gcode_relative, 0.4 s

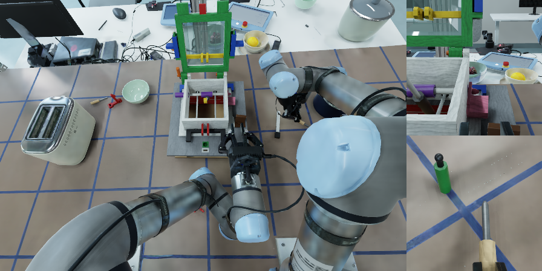R 584 -403 51, -36 -52 -77, -82 57 0, 13. L 458 -112 236, 98 0 -22, 1 -100 3, 26. Camera 182 -28 795, 41 4 -91, -2 -100 -6

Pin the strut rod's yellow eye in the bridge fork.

T1 G91 G1 X0.7 Y-0.4 Z96.3 A0.0 B0.0 C0.0 S0.0
T2 G91 G1 X31.0 Y64.0 Z25.0 A0.6 B-2.7 C-1.5 S25.9
